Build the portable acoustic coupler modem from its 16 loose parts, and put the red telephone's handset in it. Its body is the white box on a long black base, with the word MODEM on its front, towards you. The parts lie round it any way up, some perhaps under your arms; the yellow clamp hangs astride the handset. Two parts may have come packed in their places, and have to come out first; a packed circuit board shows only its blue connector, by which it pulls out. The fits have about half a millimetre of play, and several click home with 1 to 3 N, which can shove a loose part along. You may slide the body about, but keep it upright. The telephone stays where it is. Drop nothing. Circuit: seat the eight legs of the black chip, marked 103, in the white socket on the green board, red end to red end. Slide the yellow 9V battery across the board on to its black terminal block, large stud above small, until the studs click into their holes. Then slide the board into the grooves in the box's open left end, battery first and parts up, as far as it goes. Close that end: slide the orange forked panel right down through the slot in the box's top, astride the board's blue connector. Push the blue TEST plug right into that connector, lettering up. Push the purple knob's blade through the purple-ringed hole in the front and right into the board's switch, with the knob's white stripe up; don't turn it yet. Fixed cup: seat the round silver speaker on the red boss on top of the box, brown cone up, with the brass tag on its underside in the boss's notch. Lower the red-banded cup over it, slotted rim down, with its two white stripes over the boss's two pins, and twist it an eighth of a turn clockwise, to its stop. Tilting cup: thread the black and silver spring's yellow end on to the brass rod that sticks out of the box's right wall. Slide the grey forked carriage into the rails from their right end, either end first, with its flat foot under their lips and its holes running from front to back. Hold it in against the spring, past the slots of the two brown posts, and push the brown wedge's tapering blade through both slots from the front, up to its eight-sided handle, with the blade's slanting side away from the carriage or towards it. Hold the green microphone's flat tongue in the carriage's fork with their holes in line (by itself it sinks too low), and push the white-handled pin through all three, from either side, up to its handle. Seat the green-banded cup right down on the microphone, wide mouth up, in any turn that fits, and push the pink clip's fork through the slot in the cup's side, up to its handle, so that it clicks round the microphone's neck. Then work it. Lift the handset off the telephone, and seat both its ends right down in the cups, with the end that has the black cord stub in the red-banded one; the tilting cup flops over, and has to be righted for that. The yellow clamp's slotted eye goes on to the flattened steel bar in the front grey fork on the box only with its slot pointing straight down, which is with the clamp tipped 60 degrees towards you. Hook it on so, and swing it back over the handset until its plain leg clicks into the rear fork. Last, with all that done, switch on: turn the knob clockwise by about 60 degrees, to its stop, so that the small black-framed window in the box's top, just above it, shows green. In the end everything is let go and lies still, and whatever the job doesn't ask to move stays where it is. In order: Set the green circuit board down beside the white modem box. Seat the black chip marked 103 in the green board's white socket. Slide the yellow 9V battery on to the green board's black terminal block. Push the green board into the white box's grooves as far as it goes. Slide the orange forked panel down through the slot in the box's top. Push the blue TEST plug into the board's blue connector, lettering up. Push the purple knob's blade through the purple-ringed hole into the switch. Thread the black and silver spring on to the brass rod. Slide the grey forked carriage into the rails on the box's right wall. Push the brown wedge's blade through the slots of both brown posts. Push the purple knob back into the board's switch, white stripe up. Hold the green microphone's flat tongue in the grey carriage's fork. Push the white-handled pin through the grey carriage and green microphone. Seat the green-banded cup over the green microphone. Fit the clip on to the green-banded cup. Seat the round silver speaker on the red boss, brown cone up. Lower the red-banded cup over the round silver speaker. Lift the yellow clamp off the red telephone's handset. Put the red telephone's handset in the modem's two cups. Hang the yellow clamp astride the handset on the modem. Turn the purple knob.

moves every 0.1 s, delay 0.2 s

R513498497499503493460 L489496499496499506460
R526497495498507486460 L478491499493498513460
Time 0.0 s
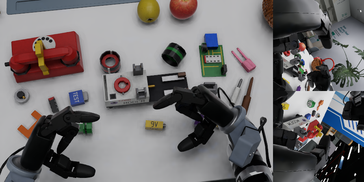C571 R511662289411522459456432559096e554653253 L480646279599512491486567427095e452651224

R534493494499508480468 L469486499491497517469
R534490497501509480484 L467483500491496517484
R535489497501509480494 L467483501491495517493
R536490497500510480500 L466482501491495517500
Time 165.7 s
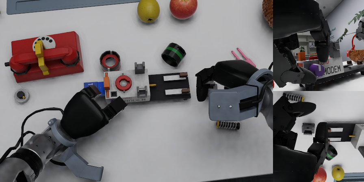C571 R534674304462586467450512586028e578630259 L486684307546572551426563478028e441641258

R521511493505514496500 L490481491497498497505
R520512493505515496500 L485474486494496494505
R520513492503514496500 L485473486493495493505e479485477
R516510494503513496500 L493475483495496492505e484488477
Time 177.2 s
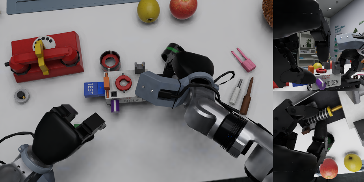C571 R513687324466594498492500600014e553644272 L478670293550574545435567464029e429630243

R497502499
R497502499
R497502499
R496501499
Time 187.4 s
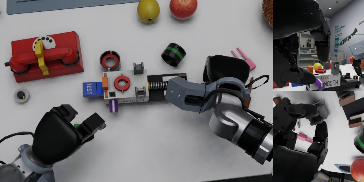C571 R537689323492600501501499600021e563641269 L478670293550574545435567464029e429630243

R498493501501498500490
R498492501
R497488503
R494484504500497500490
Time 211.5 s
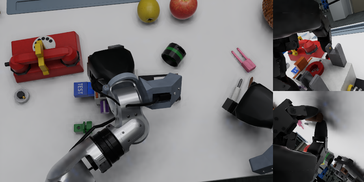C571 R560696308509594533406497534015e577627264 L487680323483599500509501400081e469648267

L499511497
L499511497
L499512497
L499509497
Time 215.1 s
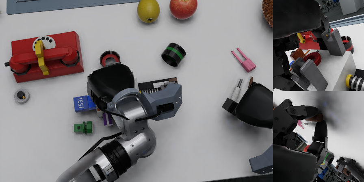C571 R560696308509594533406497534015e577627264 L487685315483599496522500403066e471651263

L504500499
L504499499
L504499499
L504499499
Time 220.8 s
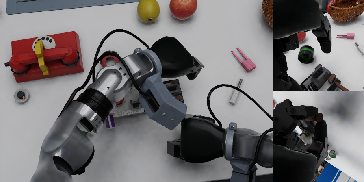C571 R525689288494594534402500481015e577626265 L518677317504599487408499460077e469636279

hold
hold
hold
L500500500500500500464
L500500500500500500464
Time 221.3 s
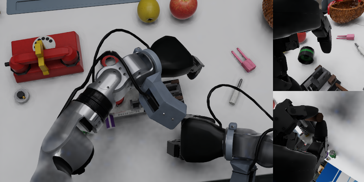C571 R525689288494594534402500481015e577626265 L519677318505599488408499460074e469636279

L500500500500500500472
L500500500500500500486
L500500500500500500495
hold
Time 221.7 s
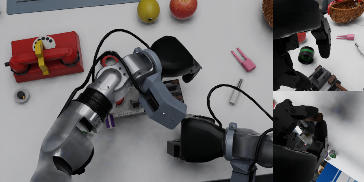C571 R525689288494594534402500481015e577626265 L519677318505599488408499460045e469636279

hold
hold
L500506500
L500510500
L499513500
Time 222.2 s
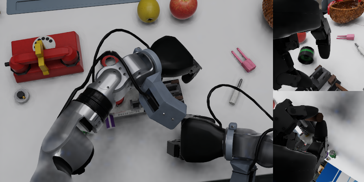C571 R525689288494594534402500481015e577626265 L519677318505599488408500460045e469636279

L499512499
L500508499
L500508500
L500508500
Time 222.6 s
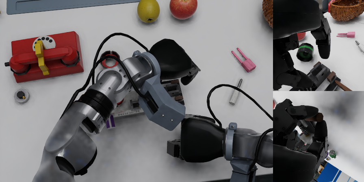C571 R525689288494594534402500481015e577626265 L518681318506599487409500459045e470636278

L499509499
L499509499
L500506499
L500504499
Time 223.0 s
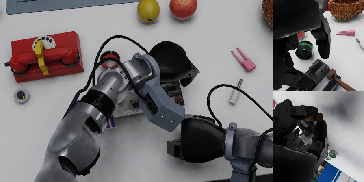C571 R525689288494594534402500481015e577626265 L519683318506599488409500459045e471636279

hold
L499501500
hold
L499501500500500501466
L499501500500500501466
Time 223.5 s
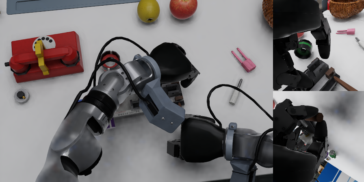C571 R525689288494594534402500481015e577626265 L519683317505599488409500459045e472636279

L500500500500500501475
L499501500500500501487
L499501500499500501487
L500501500499500501487
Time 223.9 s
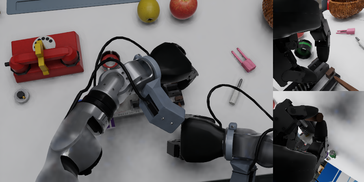C571 R525689288494594534402500481015e577626265 L519683317505599488409500460026e472636279

hold
hold
hold
hold
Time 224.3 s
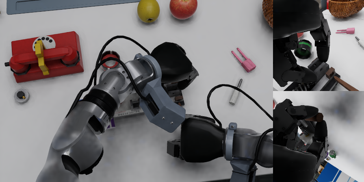C571 R525689288494594534402500481015e577626265 L519683317504599488408499460026e472636279

L498501500
L496501499
L495501499
L495501499
L494501499
L493501499
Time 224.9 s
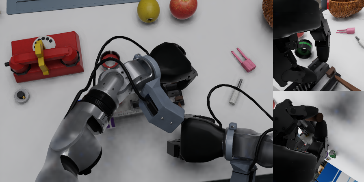C571 R525689288494594534402500481015e577626265 L518683317504599488408499460026e472636279

L493501499
L494502499
L495502499
L496502499
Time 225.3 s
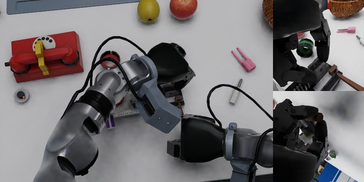C571 R525689288494594534402500481015e577626265 L517683317504599488408499460026e470636278

L497502500
L497502500
L497502499
L497502499
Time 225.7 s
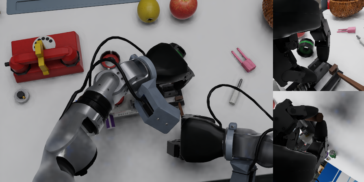C571 R525689288494594534402500481015e577626265 L516683317505599488408499461026e470636278

L497501500
L498501500
L498502500
L498501500
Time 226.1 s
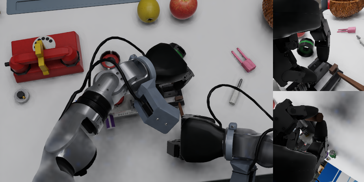C571 R525689288494594534402500481015e577626265 L516683317505599488408499460026e470636278

L498501500
hold
hold
hold
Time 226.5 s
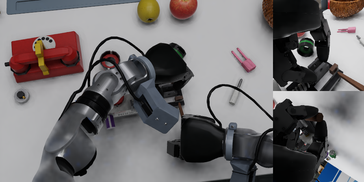C571 R525689288494594534402500481015e577626265 L516683317505599487408499460025e470636278

R501500502
R501501503501500501490
R501501503
R502501503
R502500502
R501500502
R501500502
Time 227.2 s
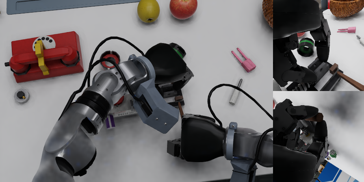C571 R525689289493594534402499481015e577626265 L516683317505599487408499460025e470636278

R501500502
R501500502
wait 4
R500500501
R500499503501499499490
R500499504
R500500503
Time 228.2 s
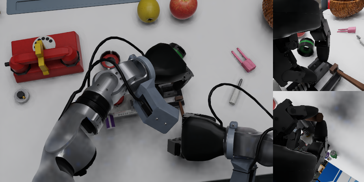C571 R526689289493593535402500481015e577626265 L516683317505599487408499460025e470636278

R500501503
R500500504
R499499505
R499499505
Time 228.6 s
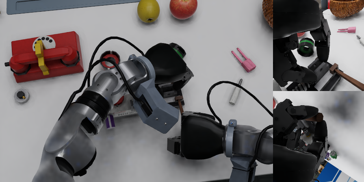C571 R526690290494593535402501480015e577626266 L516683317505599487408499460025e470636278

R499499504
R500499504
R500499503
hold
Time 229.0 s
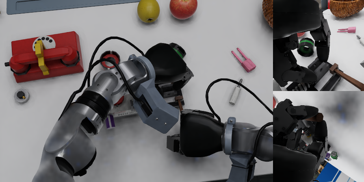C571 R525689292494593536402502479015e576626266 L516683317505599487408499460025e470636278

hold
hold
hold
R500500498
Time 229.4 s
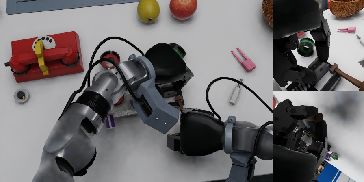C571 R526689292494593536402501480015e576626267 L516683317505599487408499460025e470636278

R500500496
R501500494
R502500492501499499490
R502501491
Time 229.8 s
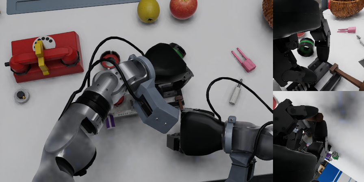C571 R526689291493593535402500480015e577626266 L516683317505599487408499460025e470636278

R502501491
R501501493
R502501495
R501501496
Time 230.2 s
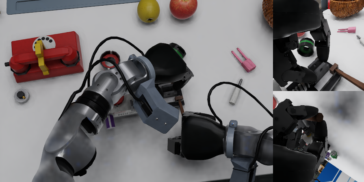C571 R526689290494593536402501480015e577626265 L516683317505599487408499460025e470636278

R501501496
R501502496
R501502497
R501501497
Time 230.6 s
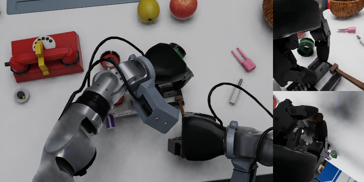C571 R526689289494593536402501480015e577626265 L516683317505599487408499460025e470636278

hold
hold
hold
hold
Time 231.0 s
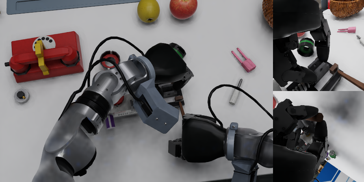C571 R526689289494593536402502479015e578626265 L516683317505599487408499460025e470636278

R500501501
R499501502500500501490
R499501503
R499500504500501502490
R499500505
R498499505
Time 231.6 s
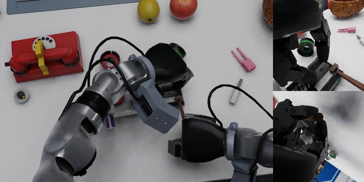C571 R526690289493593536402501479015e577626265 L516683317505599487408499460025e470636278

R499499506
R499499506
R499499506
R498499506
